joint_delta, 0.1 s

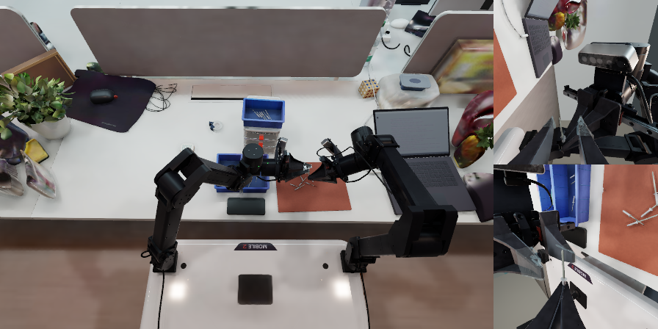R joints 2 79 61 -68 -50 4, 227 -165 177, 0 76 -65, -2 -65 -76, 2. L joints -48 115 56 57 43 -86, 260 -150 177, 0 -100 -1, 0 -1 100, 21. Camera -155 44 937, 49 0 -87, 0 -100 0

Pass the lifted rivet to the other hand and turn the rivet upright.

R500500500499499498498 L497511509492496498479
